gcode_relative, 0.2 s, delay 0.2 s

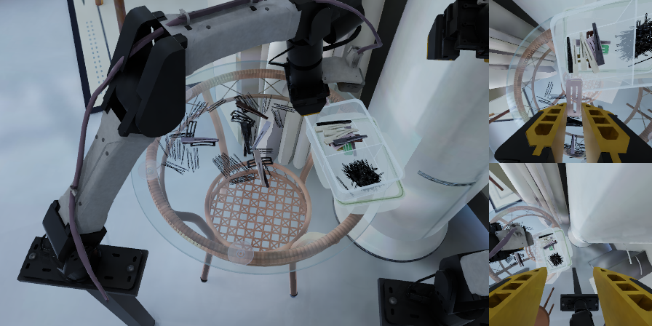R 275 -255 309, 46 -2 -89, 2 -100 3, 60. L 330 -57 114, 14 -16 -98, -97 -23 -10, 17. Camera -199 1 695, 54 7 -84, 12 -99 0

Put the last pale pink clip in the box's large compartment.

T1 G91 G1 X0.0 Y0.0 Z0.0 A0.0 B0.0 C0.0 S60.1
T2 G91 G1 X-1.9 Y-27.5 Z-7.2 A-3.1 B-1.9 C1.0 S14.0
